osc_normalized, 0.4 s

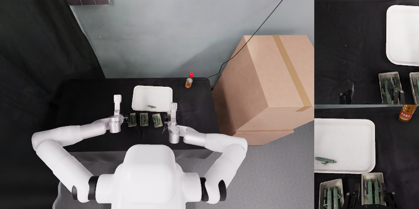R 462 -128 79, 74 0 -67, 0 -100 0, 43. L 461 206 93, 58 5 -81, 8 -100 0, 70. Camera -4 -22 1184, 45 -1 -90, 1 -100 1

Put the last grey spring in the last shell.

[-0.091, -0.040, 0.050, -0.003, 0.004, -0.003, -0.99, 0.000, 0.000, 0.000, 0.000, 0.000, 0.000, -0.99]
